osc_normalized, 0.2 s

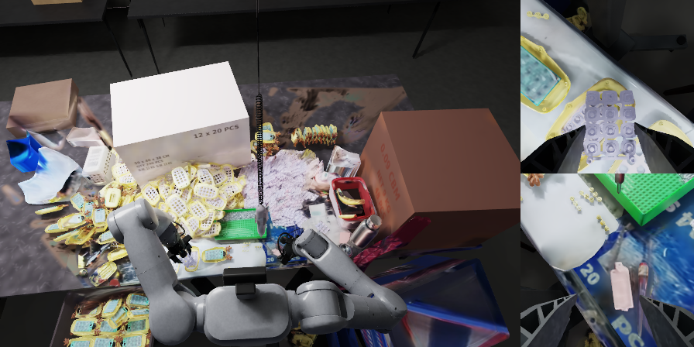R 291 -143 76, 19 40 -90, 80 -59 -9, 55. L 291 285 67, -20 -21 -96, -70 71 0, 43. Camera -126 -27 1407, 53 -3 -85, -5 -100 0

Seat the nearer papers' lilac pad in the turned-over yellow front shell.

[0.044, -0.104, -0.012, -0.025, 0.018, -0.032, -0.36, 0.006, 0.030, -0.015, 0.003, 0.001, -0.085, 0.13]
